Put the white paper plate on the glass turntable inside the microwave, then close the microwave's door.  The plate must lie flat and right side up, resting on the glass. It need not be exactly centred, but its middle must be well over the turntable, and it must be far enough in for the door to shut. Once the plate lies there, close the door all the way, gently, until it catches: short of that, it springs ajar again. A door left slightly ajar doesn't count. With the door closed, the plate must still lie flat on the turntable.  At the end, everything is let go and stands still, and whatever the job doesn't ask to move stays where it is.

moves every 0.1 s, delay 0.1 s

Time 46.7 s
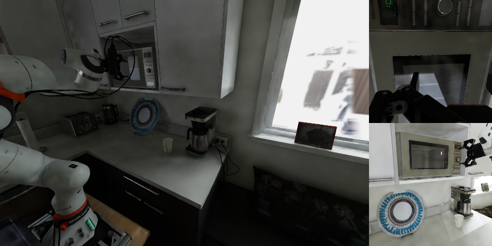C521 R408498493546516588493599486089e365523329

R496507490
R498504493
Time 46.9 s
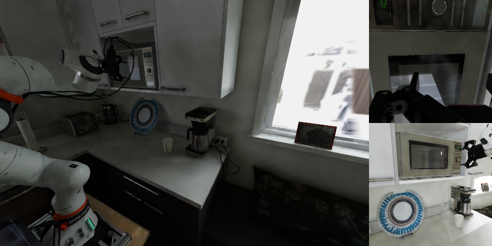C521 R407500491546517587492599485089e365523328

R499501498
hold
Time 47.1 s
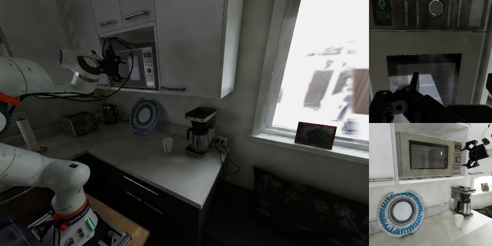C521 R407500489546518587492598485089e365524326

R501499503
R501499504
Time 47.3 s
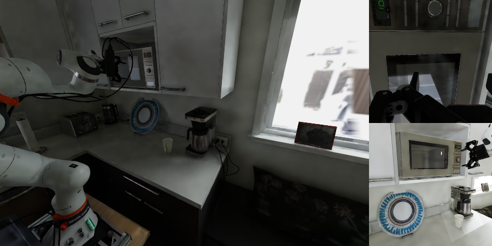C521 R407501489546518587492598484089e365524326

R501499504
R501499504
R501499503
R501498503
